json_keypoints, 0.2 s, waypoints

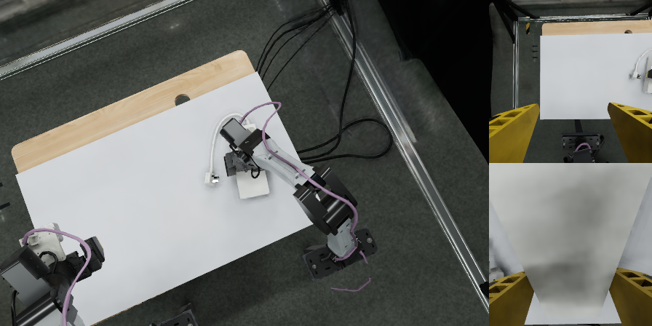R 341 -145 21, 0 7 -100, -23 -97 -7, 86. L 278 321 315, 47 -1 -88, 0 -100 1, 94. Camera 125 -34 1295, 18 -8 -98, -42 -91 0
{"right": {"points": [340.8, -153.5, 140.4, 353.7, -93.2, 24.5, 329.2, -196.4, 16.9]}, "left": {"points": [221.1, 322.6, 421.2, 277.9, 263.9, 316.3, 278.0, 378.3, 314.7]}}

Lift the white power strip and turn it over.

{"right": {"points": [345.3, -152.2, 166.1, 353.4, -112.6, 48.5, 337.9, -175.4, 44.2]}, "left": {"points": [223.4, 317.1, 412.9, 285.8, 254.1, 313.9, 283.3, 368.2, 305.8]}}
